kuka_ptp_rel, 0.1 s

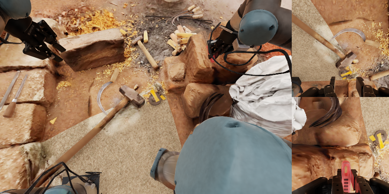R joints 59 -92 98 -103 -86 -27, 511 -380 388, 14 -1 -99, 7 100 0, 21. L joints 89 -91 89 -87 -118 94, 478 250 450, -4 -47 -88, 100 -7 0, 43. Camera 87 4 844, 45 -11 -89, -10 -99 7

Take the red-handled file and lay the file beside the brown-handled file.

R: PTP_REL {A1 0.00, A2 0.00, A3 0.09, A4 -0.09, A5 0.00, A6 0.00}
R: GRIP(0.1)
L: GRIP(42.8)
